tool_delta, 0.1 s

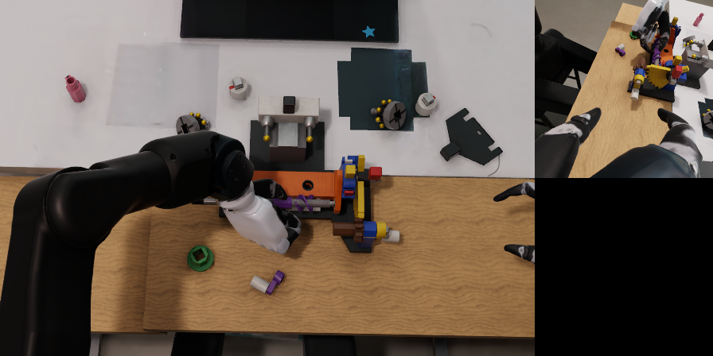R 314 933 278, -83 55 -6, -16 -15 98, 58, tips 11 85 165, 13 159 178, -5 101 117, -19 108 113, -38 117 111. L 22 1065 352, 52 62 59, -8 72 -69, 16, tips 11 106 157, 12 150 160, 26 112 111, 34 109 111, 57 108 108. Camera 1117, 0 94 35, 100 0 0

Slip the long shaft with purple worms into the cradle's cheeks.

R500500500500500500506t500501500i500499500m500500500 L507500502500500498484t500500500i500500500m500500500
